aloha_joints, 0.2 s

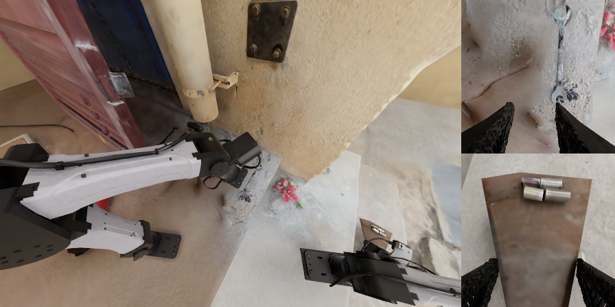R joints -94 158 55 32 -40 -61, 83 -651 70, 61 -28 -74, -43 -90 -2, 83. L joints -54 96 75 -53 -11 -27, 237 36 420, 31 -12 -94, -44 -90 -3, 46. Camera 24 6 865, 58 10 -81, 10 -99 -5
[-0.949, 1.674, 1.309, -0.919, -0.187, -0.472, 0.49, -1.633, 2.759, 0.954, 0.554, -0.692, -1.063, 0.88]

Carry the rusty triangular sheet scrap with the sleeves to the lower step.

[-0.949, 1.656, 1.327, -0.912, -0.171, -0.465, 0.49, -1.624, 2.859, 1.025, 0.617, -0.646, -1.044, 0.46]
